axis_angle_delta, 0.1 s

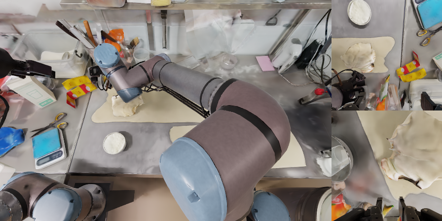R 554 252 176, 41 25 -88, -87 39 -30, 29. L 372 386 420, 46 0 -89, 2 100 1, 87. Camera 63 -15 781, 46 1 -89, 1 -100 -1

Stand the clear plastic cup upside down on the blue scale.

right position: 11.2 -2.9 -0.2; rotation: 0.46 0.00 -0.89 20.2; gripper: 3.0
